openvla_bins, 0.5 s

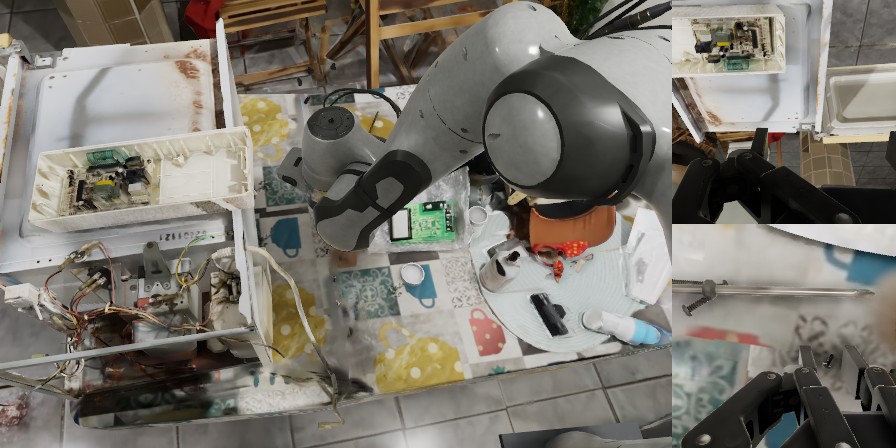R -23 2 996, -5 44 90, 33 85 -40, 28. L -429 -87 386, -6 -4 100, -100 7 -6, 89. Camera 904, 4 -45 -89

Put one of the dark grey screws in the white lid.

127 128 128 129 129 130 82 128 128 128 128 128 128 255
